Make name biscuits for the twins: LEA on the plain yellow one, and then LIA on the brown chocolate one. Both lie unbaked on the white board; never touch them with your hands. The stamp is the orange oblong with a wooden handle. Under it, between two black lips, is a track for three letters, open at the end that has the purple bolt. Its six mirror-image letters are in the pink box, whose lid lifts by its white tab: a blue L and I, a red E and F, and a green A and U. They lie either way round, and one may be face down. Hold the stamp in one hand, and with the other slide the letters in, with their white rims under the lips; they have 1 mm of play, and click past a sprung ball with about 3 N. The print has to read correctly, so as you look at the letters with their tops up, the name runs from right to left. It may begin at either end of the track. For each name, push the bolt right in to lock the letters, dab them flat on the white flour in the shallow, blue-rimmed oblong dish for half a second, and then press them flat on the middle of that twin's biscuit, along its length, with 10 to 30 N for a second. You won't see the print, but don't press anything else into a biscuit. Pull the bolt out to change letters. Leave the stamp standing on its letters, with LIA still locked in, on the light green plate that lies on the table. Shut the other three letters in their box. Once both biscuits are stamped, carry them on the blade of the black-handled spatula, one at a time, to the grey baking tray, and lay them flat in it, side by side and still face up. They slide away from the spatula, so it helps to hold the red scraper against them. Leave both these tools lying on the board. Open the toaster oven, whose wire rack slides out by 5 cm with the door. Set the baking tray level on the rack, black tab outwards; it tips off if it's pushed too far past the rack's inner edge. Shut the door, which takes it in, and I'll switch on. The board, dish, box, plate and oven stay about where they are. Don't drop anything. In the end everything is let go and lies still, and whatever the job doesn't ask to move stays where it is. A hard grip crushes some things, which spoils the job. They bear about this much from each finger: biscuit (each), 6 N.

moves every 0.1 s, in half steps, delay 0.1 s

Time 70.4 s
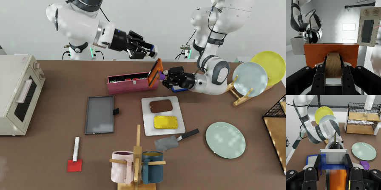C554 R514630398592539509510498401041e407582501 L519660394407465490466594496025e605593475

R538502477 L504472494502500508490
R536500479 L504476494500500506490
R534500481 L502484496
R534500483 L502490496
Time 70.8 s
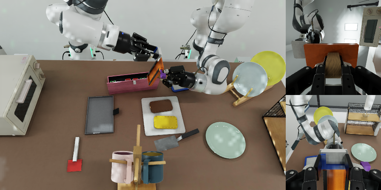C554 R517631396592539509511498401041e408583498 L519658394408463490463593496025e605593475

R530500482 L502496498
R524500484
R520498484
R516498484
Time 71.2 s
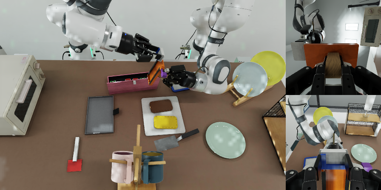C554 R519631396592539509511498401041e408583497 L520656394408462490462593496025e605592476

R516496484
R516496486
R514498486
R510500490
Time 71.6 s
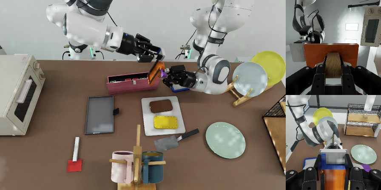C554 R521631395592538510511499401041e408584495 L520656394408462490462593496025e605592476

R504500492
hold
R496498500
R494500504
